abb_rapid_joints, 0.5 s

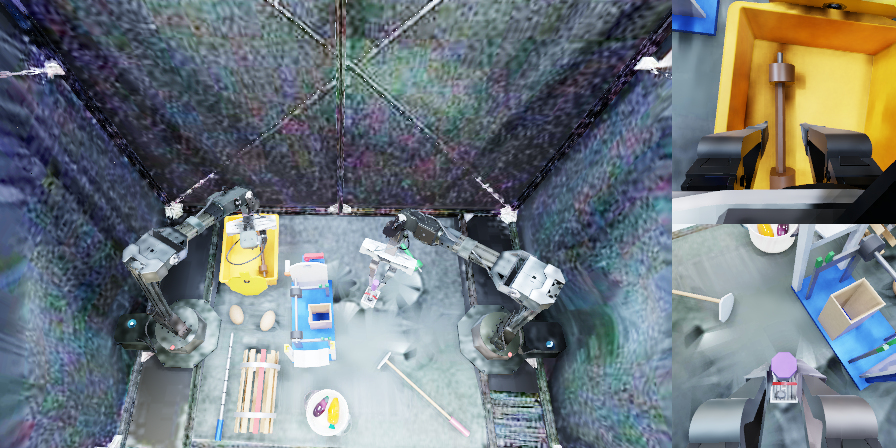R joints -38 5 7 37 85 72, 108 -101 200, -53 28 -80, 43 90 3, 16. L joints 61 12 15 -13 79 143, 268 265 80, -35 -5 -94, -19 98 2, 27. Camera -225 -6 1236, 45 2 -89, 2 -100 -1
T_ROB_R: MoveAbsJ [-37.7,5.2,7.4,36.7,84.8,71.8], vmax, fine, tool0;
T_ROB_R: g_MoveTo 15.7;
T_ROB_L: MoveAbsJ [60.6,12.0,15.0,-12.9,78.7,142.9], vmax, fine, tool0;
T_ROB_L: g_MoveTo 27.3;

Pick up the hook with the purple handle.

T_ROB_R: MoveAbsJ [-37.5,8.9,10.2,37.2,82.0,69.3], vmax, fine, tool0;
T_ROB_R: g_MoveTo 0.0;
T_ROB_L: MoveAbsJ [60.6,11.8,14.7,-12.9,78.7,142.8], vmax, fine, tool0;
T_ROB_L: g_MoveTo 28.1;
